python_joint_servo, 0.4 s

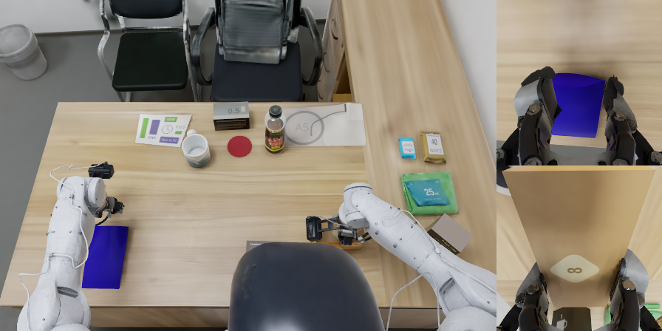R joints -22 -45 13 -87 -33 -46 76, 428 -233 61, 1 1 -100, 100 1 1, 68. L joints 38 -42 -50 -58 32 -3 -73, 500 495 86, 19 5 -98, 0 -100 -5, 50. Camera 67 32 1214, 46 2 -89, 1 -100 -2
right.servo_j([-0.390, -0.793, 0.226, -1.519, -0.584, -0.803, 1.334])
right.gripper.move(0.068)
left.servo_j([0.664, -0.727, -0.880, -1.016, 0.554, -0.048, -1.279])
left.gripper.move(0.050)

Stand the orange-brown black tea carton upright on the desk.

right.servo_j([-0.350, -0.787, 0.174, -1.517, -0.581, -0.796, 1.314])
right.gripper.move(0.028)
left.servo_j([0.608, -0.751, -0.795, -0.920, 0.558, -0.083, -1.235])
